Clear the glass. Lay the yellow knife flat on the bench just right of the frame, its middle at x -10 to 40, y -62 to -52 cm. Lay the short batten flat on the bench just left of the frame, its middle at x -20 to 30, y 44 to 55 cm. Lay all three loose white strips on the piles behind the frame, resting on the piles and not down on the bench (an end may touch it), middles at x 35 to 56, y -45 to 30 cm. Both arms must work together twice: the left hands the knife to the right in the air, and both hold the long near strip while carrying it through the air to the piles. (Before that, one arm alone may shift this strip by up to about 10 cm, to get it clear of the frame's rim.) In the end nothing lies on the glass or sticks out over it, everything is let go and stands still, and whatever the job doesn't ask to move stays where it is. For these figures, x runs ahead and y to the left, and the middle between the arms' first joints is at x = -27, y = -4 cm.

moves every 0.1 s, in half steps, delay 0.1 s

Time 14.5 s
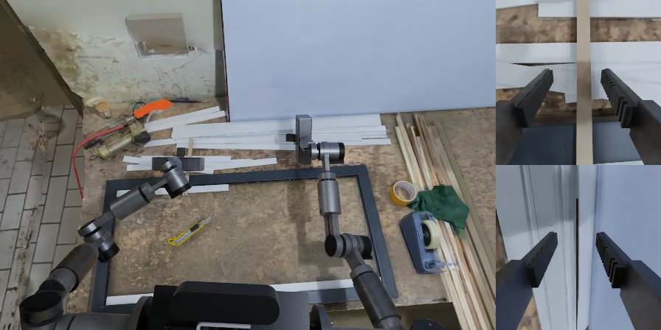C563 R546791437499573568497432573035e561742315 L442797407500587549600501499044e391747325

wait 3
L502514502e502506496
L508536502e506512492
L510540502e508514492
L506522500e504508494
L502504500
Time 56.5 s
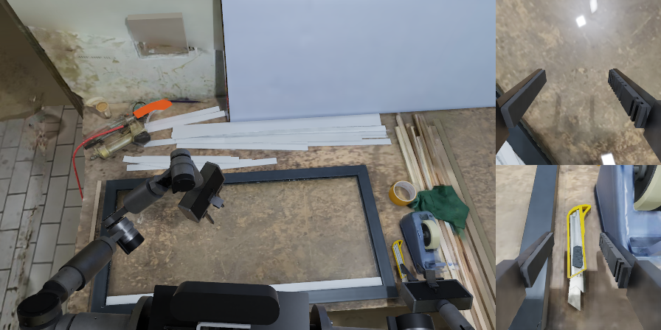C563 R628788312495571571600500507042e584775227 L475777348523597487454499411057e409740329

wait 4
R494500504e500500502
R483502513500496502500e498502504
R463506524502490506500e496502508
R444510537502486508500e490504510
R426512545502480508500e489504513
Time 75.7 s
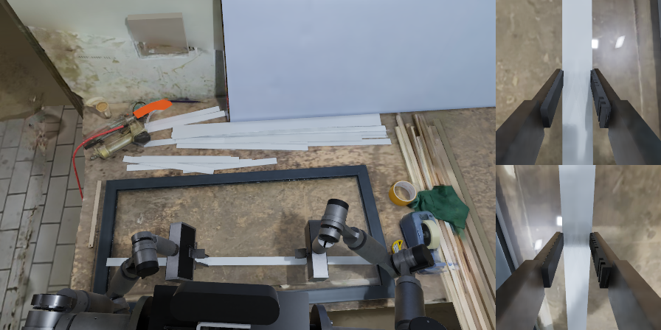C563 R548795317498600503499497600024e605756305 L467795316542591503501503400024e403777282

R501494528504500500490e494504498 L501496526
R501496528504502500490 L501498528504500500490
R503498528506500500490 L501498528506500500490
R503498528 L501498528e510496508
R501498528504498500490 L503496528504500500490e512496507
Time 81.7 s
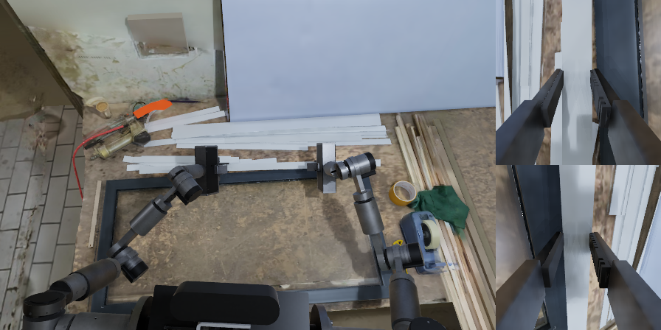C563 R562794403497586550497450586023e598754309 L482794400541578547503550413024e409759313

R509500528 L509500526506500500490
R509500528504500500490 L509502526504500500490
R509500528506500500490 L509502526506502502490
R511502526 L509500528506502502490
R511502526504500500490e486502501 L509502528
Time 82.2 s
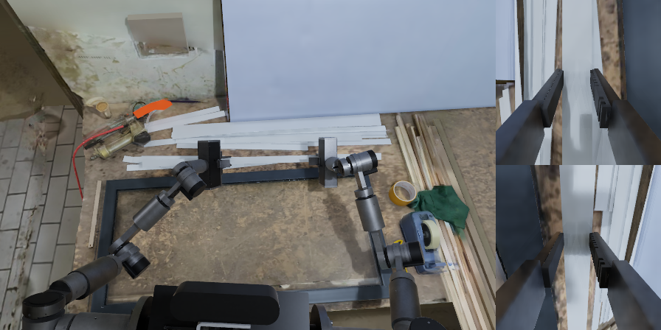C563 R564794410496584554497446584023e598753310 L484794407541576550503554416024e410757315

R509500528e484502501 L511500528506500502490
R505500516 L507500514
R505504514504500500490 L505504512
R509508522 L507508522504500500490
R511510526504500500490 L511508526
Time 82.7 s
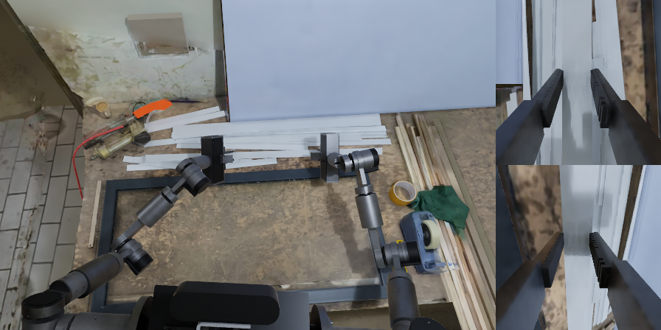C563 R566795416496582557497443582023e596752311 L486795413540575553503557418024e413754317

R511508526506500500490 L511508524504502500490
R509506524 L509506524504502500490
R509506522504500500490 L507508522504500502490
R509506522e486502501 L507506520
R505504512e484504499 L504504510
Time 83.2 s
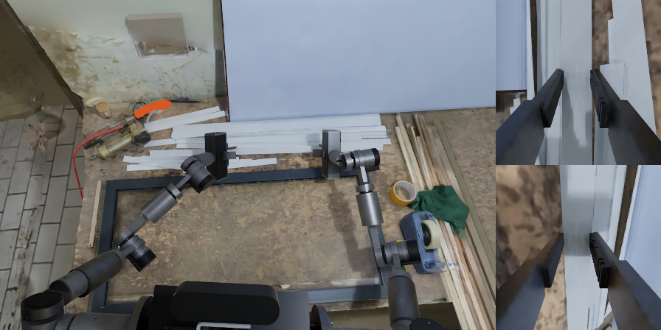C563 R568797422496580560497440580023e595752311 L488797419540573555503559420024e415751319

R502502510 L504504508502502500490
R507504514504500500490 L505506514504502500490
R507504514 L505506514
R507504512 L507504512502500502490
R507504512 L505504512
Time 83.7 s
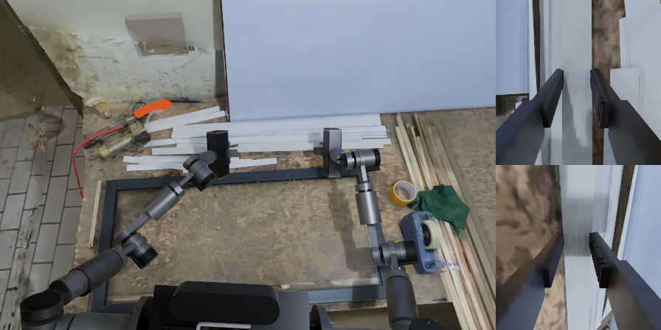C563 R570798425496579561497439579023e594752312 L490798422541572557503561421024e417749320

R505502512502500500490 L504502510504500500490
R505502512 L504502508
R504502508502500502490 L504504508
R504502508e488504497 L502502508
R504502508e486504499 L502502508
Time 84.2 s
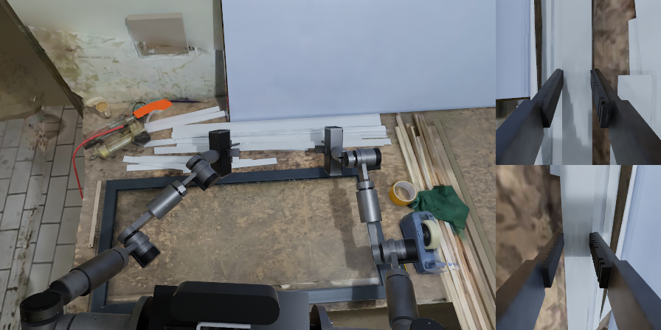C563 R571799428496578562496438578023e593751312 L491799424541571558503562422024e419748321

R502502506 L502502506
R502502506502500500490 L502502506502502502490
R502502506 L502502504
R502500504 L502502504
R502500504 L502502504
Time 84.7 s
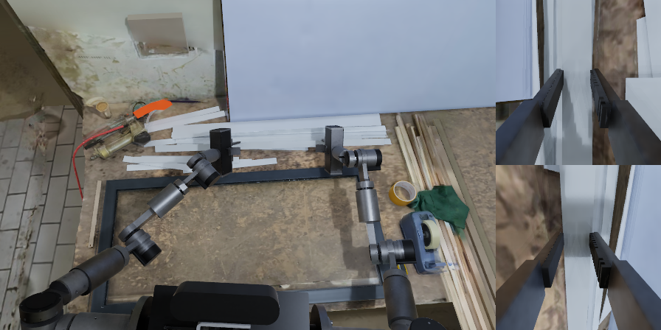C563 R572800429496578563497437578023e592751313 L492800426541570558503563422024e420746322

R502500506 L502500504
R502500506 L502502504
R500500506502500500490e488504497 L500502504502500500490
R500500504e488506497 L500502504
R502502504 L500502504
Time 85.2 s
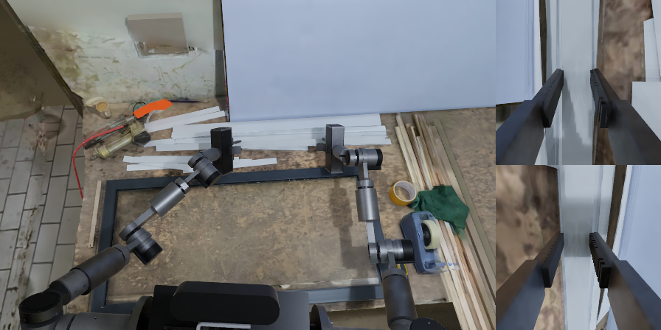C563 R572799431496577563496436577023e591750313 L492799427541570559503564423024e421745322

R502502504 L502502504
R502500504 L502502504
R502500504 L502502504
R502500504
hold
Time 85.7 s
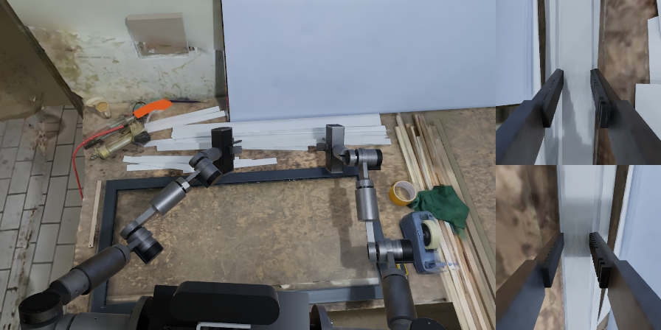C563 R573800431496577563497437577023e590750313 L493800428541570559503563423024e421744323

hold
hold
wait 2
R500500500502500500514 L500500500502500502514
R500498500502500500513 L500500500502500502514
R500488500500500500510 L500488500500500500510
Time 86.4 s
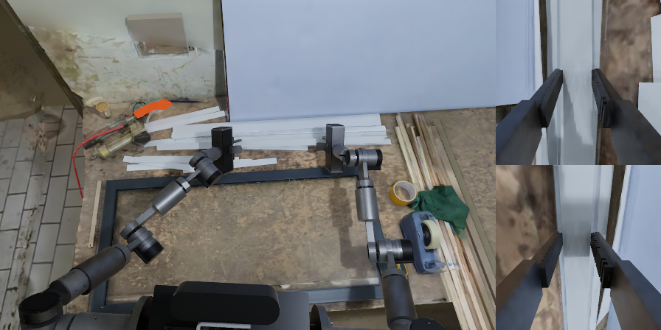C563 R573800432496577564497436577031e590750313 L493800428540570559502564423031e421744323

R500478500 L500476500
R500474494 L500472494
R499476488 L500474490
R499476486 L499478488
R499476486 L497478486
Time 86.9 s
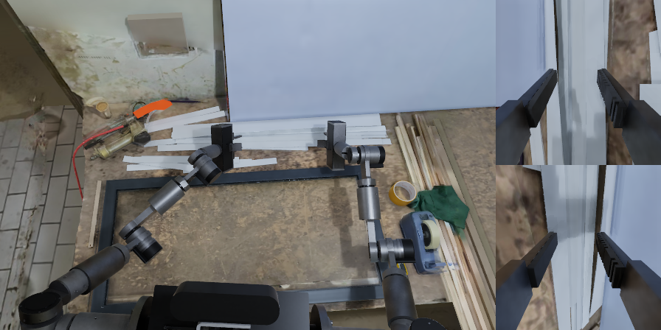C563 R573793431496576564497435576036e591750313 L493793427541570559502564423037e420745323

R499476486 L497476486
R502484490e492508494 L500484490
R502484492e490506496 L500482494
R502478492 L500476494
R498472492 L500474492
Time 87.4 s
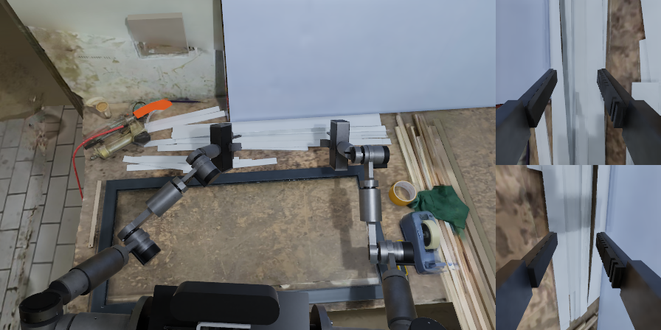C563 R574788428497577564498436576036e591751313 L493788424540570559502564423037e419746322

R500472492 L500472492
R500474492 L498472494
R500474492 L498474494
R500484494 L500484496
R500496498 L500494498
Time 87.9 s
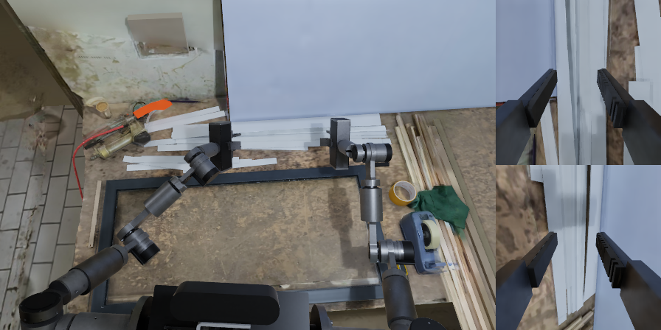C563 R572782426496577564497436577036e591750313 L492782422540570559502564423037e419746322

hold
hold
hold
hold
hold
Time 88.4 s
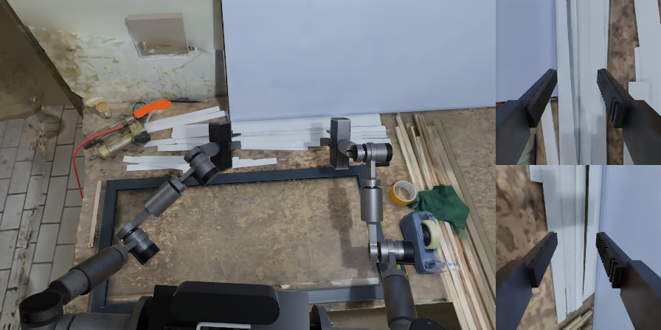C563 R572781426496577564497436577036e591750313 L492782422540570559502564423037e419746322

hold
hold
hold
hold
hold
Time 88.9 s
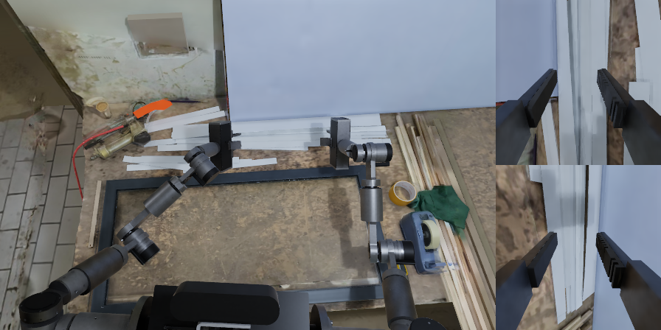C563 R572781426496577564497436577036e591750313 L492781422540570559502564423037e419746323

hold
hold
hold
hold
hold
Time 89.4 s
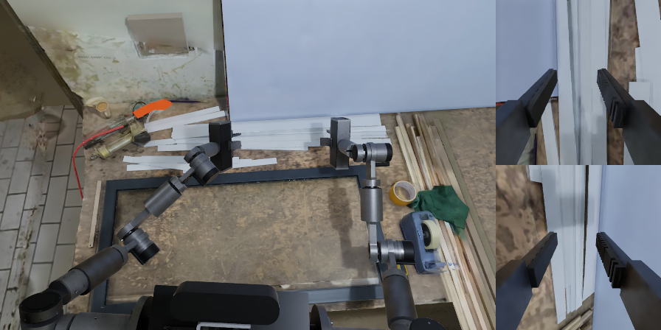C563 R572781426496577564497436577036e591750313 L492781422540570559502564423037e419746323

done
